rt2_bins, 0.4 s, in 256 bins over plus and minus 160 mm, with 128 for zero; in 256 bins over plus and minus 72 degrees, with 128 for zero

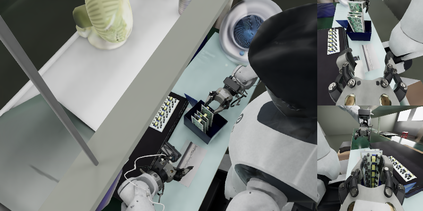R 241 -155 186, 28 96 7, 96 -28 0, 44. L 246 93 182, -28 -88 -39, -96 28 6, 88. Camera 169 409 1187, 23 -42 -88, -87 -49 0

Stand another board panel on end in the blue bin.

0 128 127 112 128 128 128 255 128 128 128 128 128 128 69
